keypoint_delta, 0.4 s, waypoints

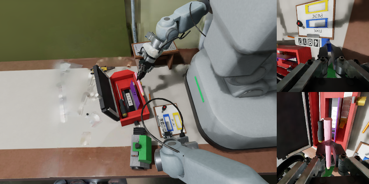R -8 704 540, -43 85 -31, 80 51 30, 13. L 128 778 240, 9 86 50, 16 48 -86, 7. Camera 911, -1 84 54, 100 1 0

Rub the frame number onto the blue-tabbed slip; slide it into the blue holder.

R449565484620544516604512508 L557578442501498502504506489
